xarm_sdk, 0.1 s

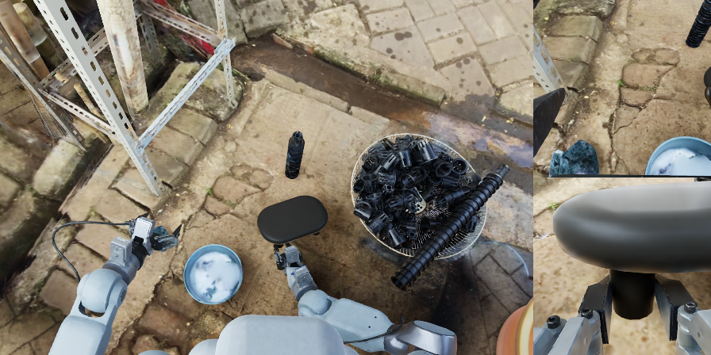R 440 -16 87, 80 36 -48, 40 -92 -4, 31. L 415 316 379, 77 -25 -58, -29 -96 2, 101. Camera 68 22 1519, 39 1 -92, 4 -100 1
right.set_servo_cartesian([440.2, -16.2, 86.7, -175.6, -61.1, 19.6])
right.set_gripper_position(264)
left.set_servo_cartesian([414.7, 315.7, 378.5, 178.2, -54.4, -15.6])
left.set_gripper_position(850)

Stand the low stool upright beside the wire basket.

right.set_servo_cartesian([467.6, -13.8, 77.8, -178.0, -66.1, 23.2])
right.set_gripper_position(0)
